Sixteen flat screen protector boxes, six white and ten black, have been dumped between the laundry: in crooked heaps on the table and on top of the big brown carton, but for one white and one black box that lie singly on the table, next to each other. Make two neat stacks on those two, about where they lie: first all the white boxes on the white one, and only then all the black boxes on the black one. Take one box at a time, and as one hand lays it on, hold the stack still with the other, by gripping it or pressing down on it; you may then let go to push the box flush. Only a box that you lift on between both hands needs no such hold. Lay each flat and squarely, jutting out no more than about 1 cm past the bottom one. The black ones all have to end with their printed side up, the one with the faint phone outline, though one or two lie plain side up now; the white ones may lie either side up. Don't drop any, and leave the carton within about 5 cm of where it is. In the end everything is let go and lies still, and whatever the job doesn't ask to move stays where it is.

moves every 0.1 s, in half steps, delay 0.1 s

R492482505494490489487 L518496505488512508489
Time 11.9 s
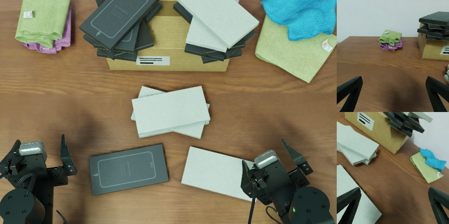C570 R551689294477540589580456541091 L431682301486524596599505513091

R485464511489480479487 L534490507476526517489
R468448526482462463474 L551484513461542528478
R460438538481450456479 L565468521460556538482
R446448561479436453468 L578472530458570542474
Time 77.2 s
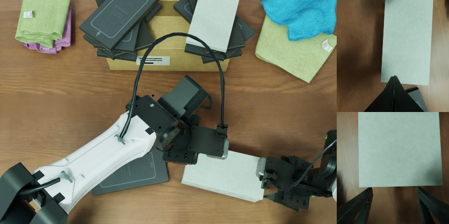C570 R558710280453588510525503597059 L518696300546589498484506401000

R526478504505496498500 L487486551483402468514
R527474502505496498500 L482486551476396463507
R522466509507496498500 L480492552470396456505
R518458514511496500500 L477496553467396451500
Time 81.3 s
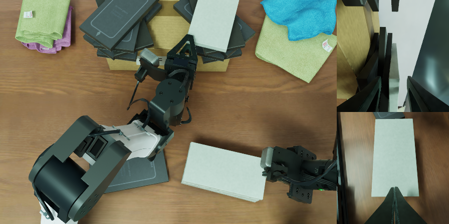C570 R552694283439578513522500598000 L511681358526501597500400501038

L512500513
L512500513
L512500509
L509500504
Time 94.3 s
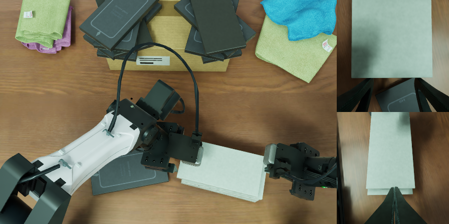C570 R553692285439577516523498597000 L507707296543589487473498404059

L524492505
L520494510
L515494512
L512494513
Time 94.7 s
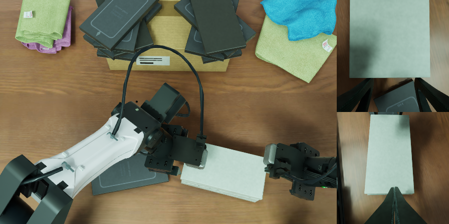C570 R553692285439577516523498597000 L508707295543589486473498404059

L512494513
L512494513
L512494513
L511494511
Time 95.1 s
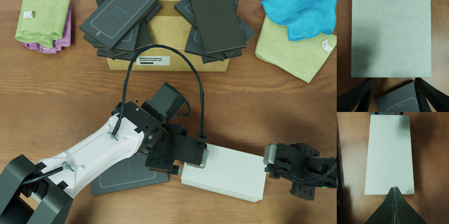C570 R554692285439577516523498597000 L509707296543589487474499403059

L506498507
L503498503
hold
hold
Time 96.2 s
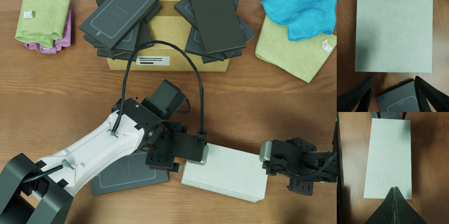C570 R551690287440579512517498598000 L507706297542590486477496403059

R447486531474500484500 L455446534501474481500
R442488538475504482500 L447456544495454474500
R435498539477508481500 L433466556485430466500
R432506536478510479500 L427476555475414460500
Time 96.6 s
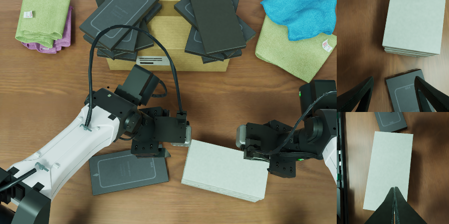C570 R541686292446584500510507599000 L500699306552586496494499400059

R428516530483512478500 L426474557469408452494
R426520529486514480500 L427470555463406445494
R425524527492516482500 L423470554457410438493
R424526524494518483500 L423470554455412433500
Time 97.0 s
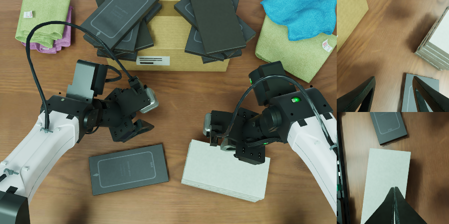C570 R526688298456589494510511599000 L484695323569569524545485412052

R424530520498520484500 L420476553451416427494
R424532520499520485500 L416480551447420422500
R427538517501520487500 L410480551445424414494
R427542517502522488500 L407486552443428409500
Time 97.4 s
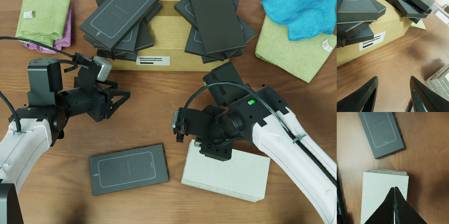C570 R514691300460592497514509599000 L470689336573548548567460437045

R432550510502522488500 L401488550439434403494
R436558505502522488500 L396488552436438398500
R446564501501522487500 L388480562443442392500
R457570494499522487500 L383474570448444390500
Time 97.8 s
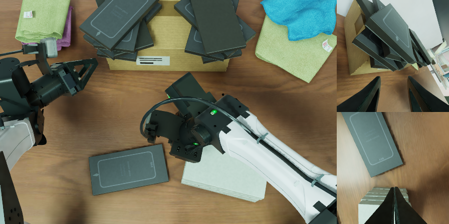C570 R501697301463593503520505598000 L452683350568522570558425467039

R470566495500520489500 L395486567450454391500
R480560497499518491500 L406488566455460395500
R491552496498514493500 L451498560463474419500
R493548497498510493500 L490506554469484443500
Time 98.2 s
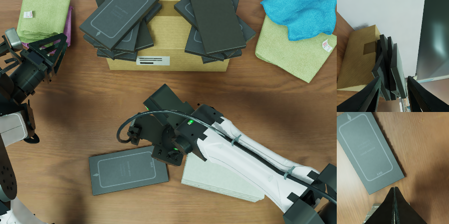C570 R494703302465593508527502596000 L438680361558502581519402489039

R498538495498506493500 L510506547481490467500
R501530492498504495500 L519502540489492483500
R505526493498504495500 L508502524495492492500
R505524491498502495500 L495502513495492496500
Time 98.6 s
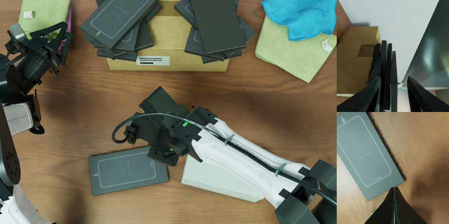C570 R492705303465593510530501595000 L440680368556500583501400500039

R505526491496502494500 L489506506497492497500
R506526490496502494500 L491504507498494499500
R505526491496502494500 L492504505
R505522491498502495500 L492502503
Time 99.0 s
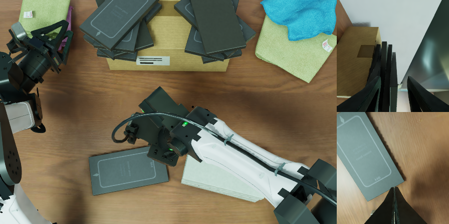C570 R493707303466594509531501595000 L440681369555501584500400501039

R503516493 L492504503
R501508496 L495504502
L497504501
hold
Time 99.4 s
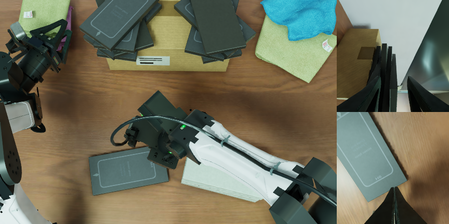C570 R493708302468594509531502595000 L440681369554501584499400501039

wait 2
L520502497500504500500
L542500497500510500500
L555502496500512500500
L558502495500514500500
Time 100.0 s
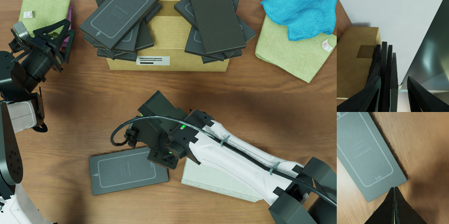C570 R493709302468594509531502595000 L443681369555501583499400502039

L549502495500512500500
L543502495500510500500
L536500495500508500500
L530498494500508500500
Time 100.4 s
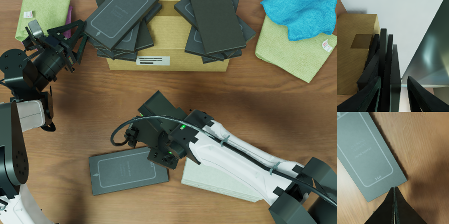C570 R493709302468594509531502595000 L450681369560501580500400502039

L519498496
L510498497
L508496497502502501461
L508498497502502501461
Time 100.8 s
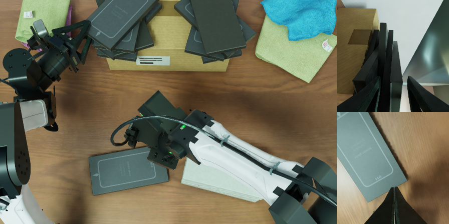C570 R493709302468594509531502595000 L452681368561501579500400502026

L508498497502502501486
L508500497500502500488
L503484497504502501488
L501466496506500500488
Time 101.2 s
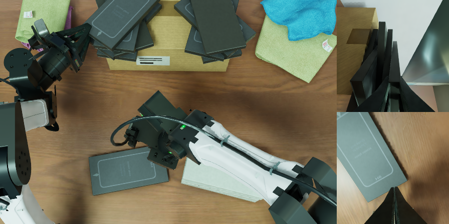C570 R493709302468594509531502595000 L453681368562501579500400502012

L501456496506500500490
L501444496507500498490
L492428493511502500490
L484412492513502501490
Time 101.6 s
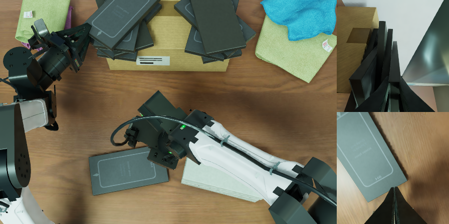C570 R493709302468594509531502595000 L453680368562502579499400504012

L475402471514512514490
L468400449515520527490
L457402417521530540490
L459404396527538547490
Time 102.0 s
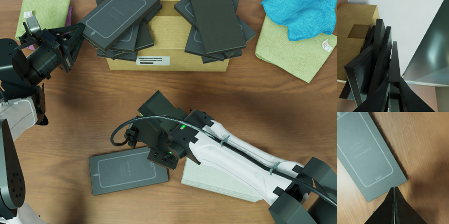C570 R493709302468594509531502595000 L450675364565511575504401512012

L461410378532540545490
L462412370540540541490
R500524500 L465426364543532538490
R503550499498500499500 L466434365548528536490
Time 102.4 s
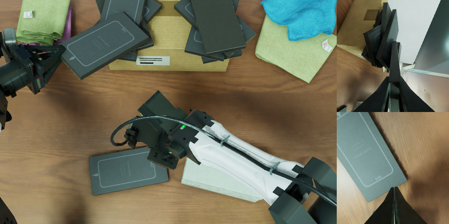C570 R493709302467594509531501595000 L442670344573526563519403518012

R507560494 L472466367547522540490
R507552494 L474496374547518544490
R503530499 L471534392541520550490
R499518502 L468564404533522553490
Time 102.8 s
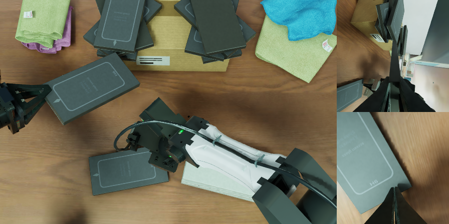C570 R493718302468594508531502595000 L437669321575533558530406515012

R500514500 L474588413516532547490
R500514500 L479606410501538537490
R500512500 L505606410489548517490
R500512500 L528600406484552502490
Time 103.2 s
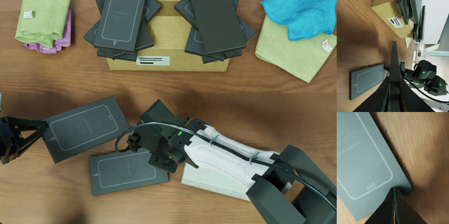C570 R493720302468594509531502595000 L434682306576546545545412513013

R500512500 L553586424490548492490
R503514499 L564572441497540486490
R503514497 L558550467502524488490
R503512497 L547536484504512491490
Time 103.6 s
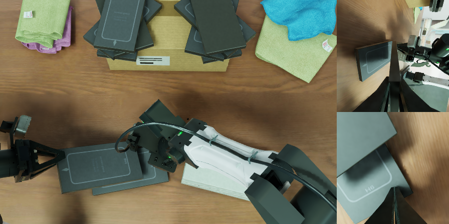C570 R492721302467594509531501595000 L441696294587545521544411511013

R503512497 L528516494502502494490
R503512497 L518502498501498492490
R503512497 L511496500499494491490
R503512497 L508496501499494491490
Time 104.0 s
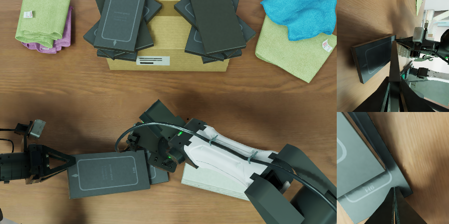C570 R492721302467594509531501595000 L445700293588545516545411507013

R503512497 L508496501499494491490
R504512495 L508496501501494492490
R503512497 L506494500500494494490
R504512495 L504496501
R504512495
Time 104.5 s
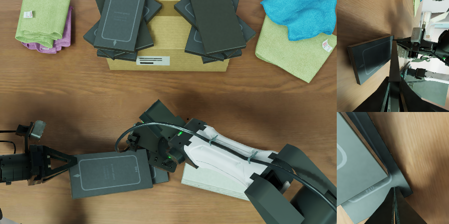C570 R492721302467594509531501595000 L446700293589543518542410508013

R503512497
R504512495
R503512497
R503512497
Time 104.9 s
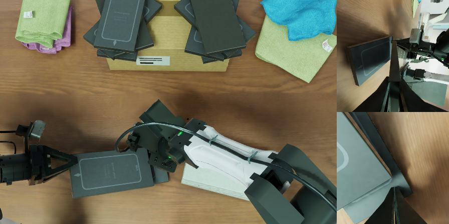C570 R492721302467594509531501595000 L446699293589542519541409508013

R504512495 L501502509502498501490
R504512495 L502504518502496501490
R504512495 L503506514
R504512495 L508504507496500499490
R503512497 L507508505
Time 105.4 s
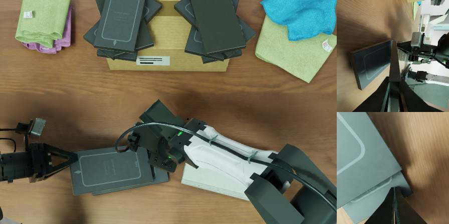C570 R492721302467594509531501595000 L446701295588542521542410506013

R503512497 L507510505
R504512495 L507514505494502498490
R504512495 L509516505493502497490
R506512496 L511518504493504497490
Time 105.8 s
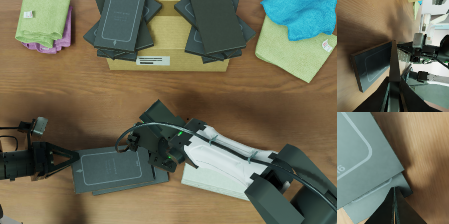C570 R492721302467594509531501595000 L446702296588543520543410505013

R504512495 L511516504493502497490
R503512497 L508512501493502497514
R504512495 L506510496494504500509
R503512497 L497516503497506503515
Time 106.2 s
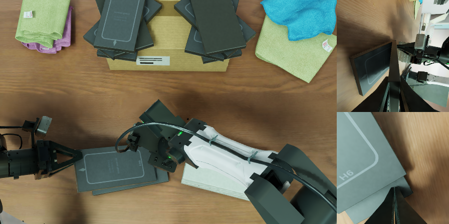C570 R492721302467594509531501595000 L448704297589542519542409507019

R504512495 L487520510498510506506
R503512497 L481538510500508506515
R505512498 L476552508503504508512
R503512497 L478558502503504508506
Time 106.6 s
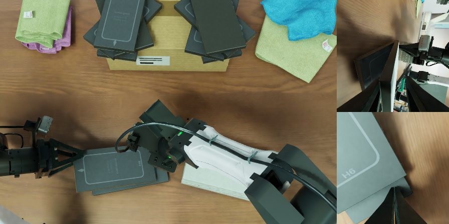C570 R492721302467594509531501595000 L447707298589542517542409507037

R504512495 L480556497500504506500
R504512495 L486554492
R504512495 L488552491
R503512497 L494546489496502500500
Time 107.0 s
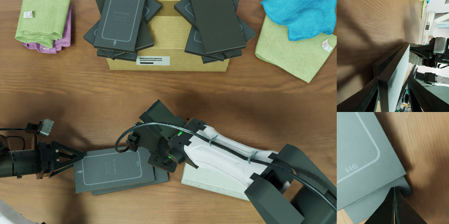C570 R492721302467594509531501595000 L445716299588544518543410506040

R504512495 L499542487492502499500
R503512497 L501528487494504500500
R503512497 L502516488496504500500
R504512495 L491508496
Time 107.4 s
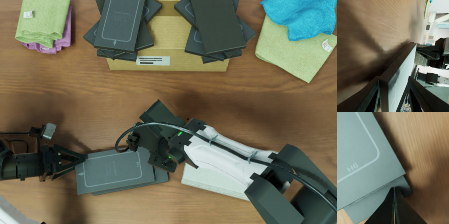C570 R492721302467594509531501595000 L445721298589543517542410508040

R503512497 L481506504501504503500
R503512497 L466502500
R504512495 L449500493502504505500
R498490506501500503500 L445502487502506505500
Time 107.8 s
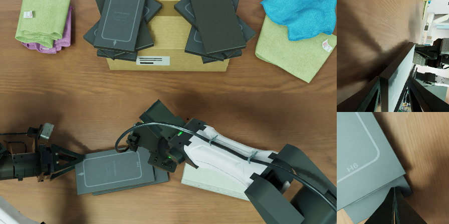C570 R492721302467594509531501595000 L443719298589541517540409510040

R492468514506500507500 L446506484503508508500
R496454511505500504500 L463510486503510508500
R496438509 L475512488503510508500
R496418511505500504500 L476508484521530519500
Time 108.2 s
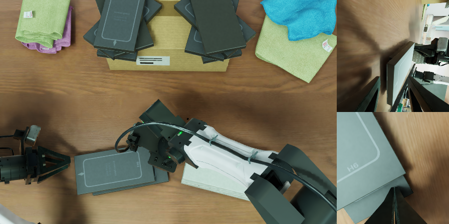C570 R494720301470595507531503595000 L436719296589541518540409509040

R489400517508502507500 L470502482539548532500
R482402523511502511500 L480508473551558539505
R483416521511500511500 L496512466555564541505
R488440519509500510500 L498512467556568543507
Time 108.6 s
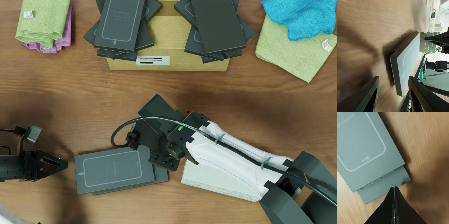C570 R493712301470595507531503595000 L434719294585551510552416482045

R490452515508500507500 L500512468556570543500
R490458515508500507500 L492510476556568543506
R490458515508500507500 L490508477554566542500
R489458517509500510500 L490508477554568542507
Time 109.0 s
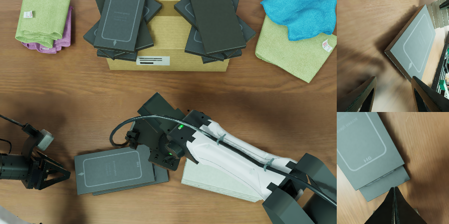C570 R494711301471595506531503595000 L435720292576565502556436448052

R490460515509500510500 L490510477556568543505
R490460515508500507500 L493510478554568542507
R490466513508500507500 L497508480552566542505
R491470512506500507500 L503508482552566542500
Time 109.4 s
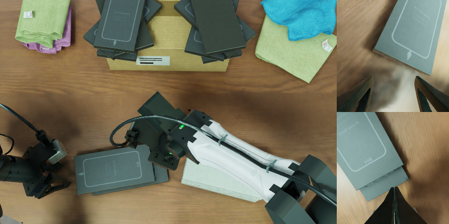C570 R493710301470595507531503595000 L435720290562579503545468417060

R494474510504500506500 L506510485554566544500
R494474510504500506500 L503508486535548533500
R492474510506500507500 L498504489516530519500
R493476506505500504500 L491504495505514510500
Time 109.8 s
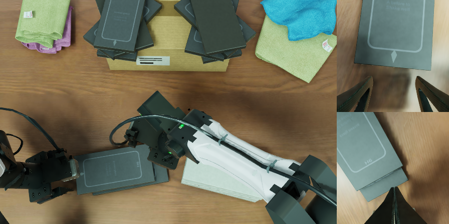C570 R493709302469595508531502595000 L438720288549587509523497403062

R496484505 L493504497501510509500
R499492504 L493504497499506508500
L493504497500506506500
L492502499500504506500
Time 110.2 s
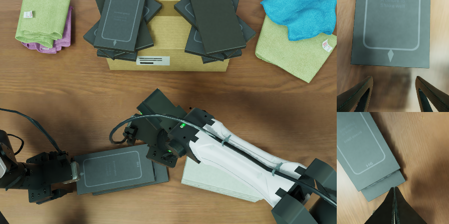C570 R492707302467594510531501595000 L438721287547588508520498402062

L496500500
hold
hold
hold
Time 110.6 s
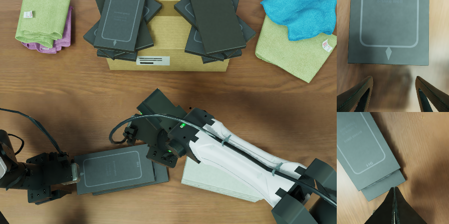C570 R492707302467594509531501595000 L437721287546589507518498402062

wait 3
L511498504499494497500
L524496505499490497500
L536496506498490495500
L544498498494488493500
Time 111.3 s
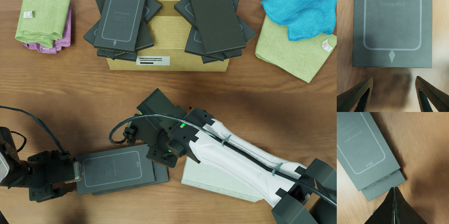C570 R492706302467594509531501595000 L439721289544590509517501402062

L540502496494488493500
L534502494494490493500
L531500493494492493500
L529500492494494493500
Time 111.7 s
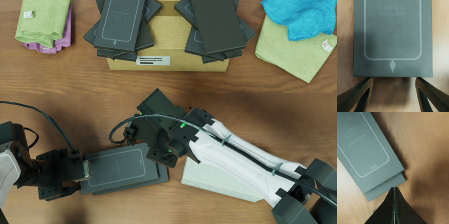C570 R492706302467594509531501595000 L444721289543590508518500402062

L526500493496496494500
L526500493496496494500
L526500493496498494500
L524500492496498494500
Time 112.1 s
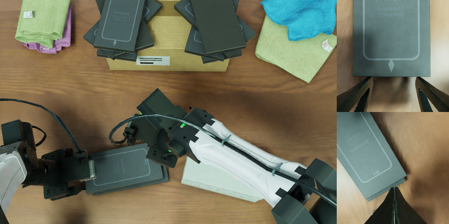C570 R492706302467594509531501595000 L447720289543590508517501401062

L518502492496496494500
L512502492496494494500
L509502493496494494500
L509502493496496494500
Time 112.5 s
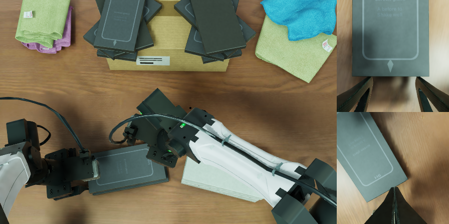C570 R492706302467594509531501595000 L448720289543590508517500401062

L509502493498496495500
L507502494498496495500
L506500496
hold
